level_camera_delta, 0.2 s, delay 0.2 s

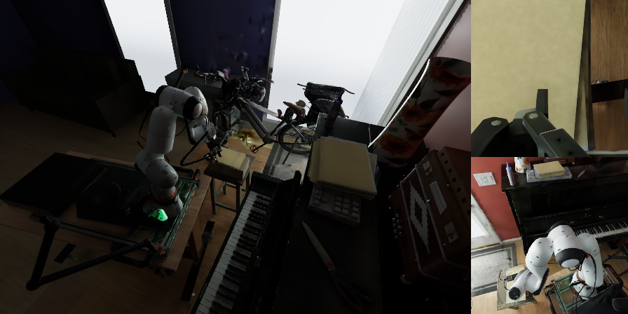R -126 1064 1071, 30 94 -16, -36 -5 -93, 59. Camera 1102, 0 70 71, 100 0 0

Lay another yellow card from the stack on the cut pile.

R471486520523530473494
